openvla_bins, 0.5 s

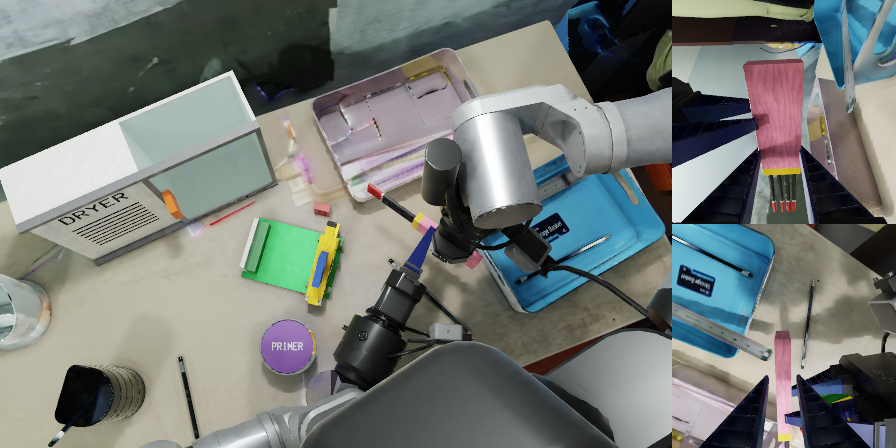R 180 28 817, 15 35 92, -61 77 -20, 30. L 142 19 846, 53 -82 21, 0 25 97, 40. Camera 982, 0 -25 -97

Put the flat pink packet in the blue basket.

128 131 138 128 128 128 74 128 128 128 128 128 128 0
